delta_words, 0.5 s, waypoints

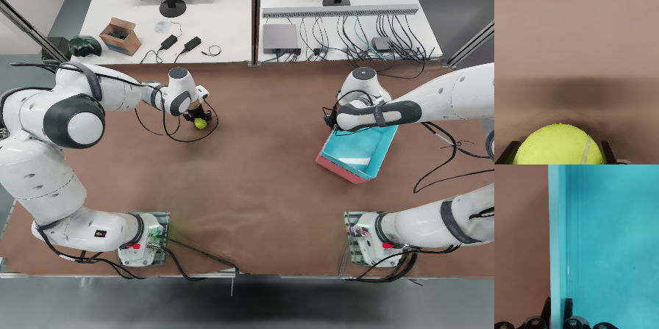R 412 852 479, 10 99 -4, 83 -11 -55, 8. L -266 918 568, 1 100 1, 100 -1 0, 66. Camera 939, -2 94 33, 100 2 0

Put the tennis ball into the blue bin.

R left 6 up 58 near 4 tipnear 1 tipleft 1 close 8 L right 10 up 57 near 8 tipaway 0 close 40
